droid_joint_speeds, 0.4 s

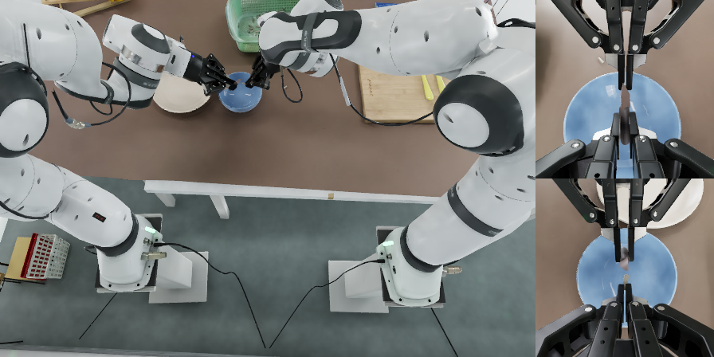R joints 26 11 17 -123 44 148 -85, 421 72 93, -4 55 -84, 100 7 0, 4. L joints -29 -8 5 -148 -77 135 124, 416 126 89, 7 -76 -65, -100 -9 0, 11. Camera -199 -11 923, 37 2 -93, 5 -100 0

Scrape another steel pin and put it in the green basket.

[0.00, 0.00, 0.01, 0.02, -0.02, 0.00, 0.02, 1.00, 0.00, 0.00, 0.00, 0.00, 0.00, 0.00, 0.00, 1.00]
